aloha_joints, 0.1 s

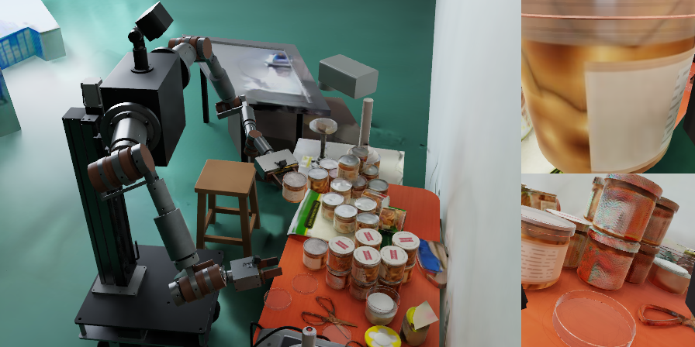R joints -68 62 -9 -86 -80 88 106, 413 -282 85, 95 28 13, 22 -92 34, 71. L joints -98 -65 155 -104 60 20 -82, 434 43 196, 53 -83 -18, -84 -54 0, 71. Camera 493 -1562 1330, -8 82 -56, 99 10 0
[-1.715, -1.134, 2.703, -1.815, 1.050, 0.345, -1.426, 0.98, -1.188, 1.077, -0.154, -1.501, -1.394, 1.534, 1.847, 0.99]

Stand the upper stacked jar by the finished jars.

[-1.715, -1.134, 2.703, -1.815, 1.050, 0.345, -1.426, 0.81, -1.286, 1.054, -0.076, -1.550, -1.317, 1.572, 1.994, 1.00]
